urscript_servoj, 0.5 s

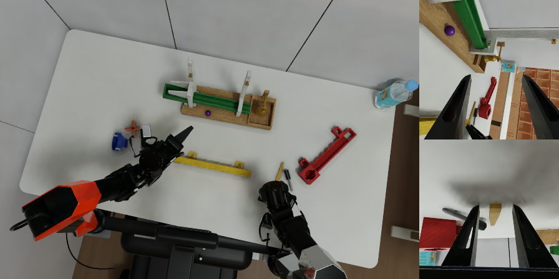R joints 33 82 -29 6 -18 -147, 236 -248 16, 51 -3 -86, 11 99 3, 33. L joints -50 95 -40 -40 20 -86, 325 59 152, 84 -45 -31, 21 -25 95, 55. Camera 163 -35 1047, 17 3 -98, 21 -98 1
servoj([0.5711, 1.4374, -0.4976, 0.0996, -0.3213, -2.5618]) # right
rq_move(167) # right
servoj([-0.8678, 1.6529, -0.7034, -0.7026, 0.3503, -1.5059]) # left
rq_move(105) # left

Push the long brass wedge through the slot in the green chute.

servoj([0.5646, 1.4446, -0.4976, 0.0989, -0.3181, -2.5629]) # right
rq_move(179) # right
rq_move(103) # left
